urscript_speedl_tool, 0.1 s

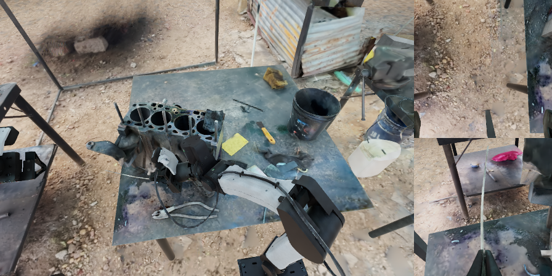R -168 607 339, -92 38 2, 5 7 100, 2. L -486 491 298, -6 87 49, 99 -1 14, 98. Camera 799, 0 77 64, 100 0 0

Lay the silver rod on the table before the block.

speedl(in_tool([-0.196, 0.058, 0.142, -0.18, -0.16, -0.06]), a=5) # right
rq_move(255) # right
speedl(in_tool([0.000, 0.000, 0.000, 0.00, 0.00, 0.00]), a=5) # left
rq_move(0) # left
